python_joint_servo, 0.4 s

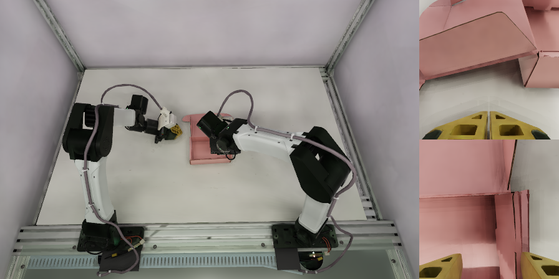R joints 46 105 69 -38 19 42, 306 -63 55, 41 -2 -91, 0 -100 3, 41. L joints -7 126 71 -18 62 70, 387 108 17, 2 -89 -45, -100 -3 2, 0. Camera -112 -5 852, 49 -1 -87, -2 -100 0
right.servo_j([0.809, 1.829, 1.202, -0.661, 0.326, 0.740])
right.gripper.move(0.041)
left.servo_j([-0.121, 2.202, 1.238, -0.316, 1.087, 1.229])
left.gripper.move(0.000)

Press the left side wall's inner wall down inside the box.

right.servo_j([0.757, 1.805, 1.161, -0.632, 0.263, 0.677])
right.gripper.move(0.035)
